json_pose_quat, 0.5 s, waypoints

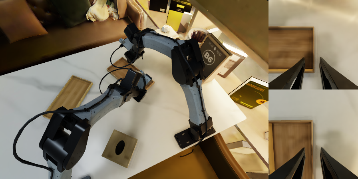R 515 -184 60, 36 14 -92, 38 -92 1, 37. L 302 -156 47, 24 -57 -79, -92 -40 0, 37. Camera -10 19 710, 44 -19 -88, -39 -92 0
{"right": {"position": [0.515, -0.184, 0.060], "rotation": [0.033, -0.962, -0.193, -0.191], "gripper": 0.037}, "left": {"position": [0.302, -0.156, 0.047], "rotation": [0.180, 0.790, -0.519, 0.273], "gripper": 0.037}}

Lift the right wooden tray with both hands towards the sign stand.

{"right": {"position": [0.509, -0.185, 0.029], "rotation": [0.035, -0.965, -0.188, -0.180], "gripper": 0.036}, "left": {"position": [0.301, -0.160, 0.027], "rotation": [0.180, 0.788, -0.520, 0.275], "gripper": 0.036}}
